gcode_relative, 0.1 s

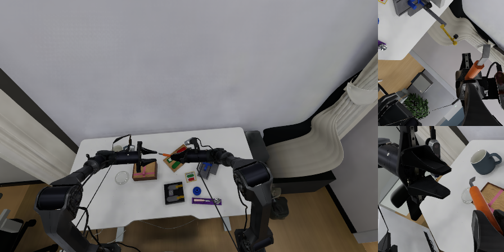R 366 -12 301, 23 93 -29, 64 -37 -68, 12. L 371 81 315, 17 -91 -37, 68 -16 72, 31. Camera -44 -66 1058, 61 -4 -79, -9 -100 -2

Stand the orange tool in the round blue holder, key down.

T1 G91 G1 X0.0 Y0.0 Z0.0 A0.0 B0.0 C0.0 S0.0
T2 G91 G1 X0.8 Y-1.9 Z-1.0 A0.0 B0.0 C0.0 S32.4
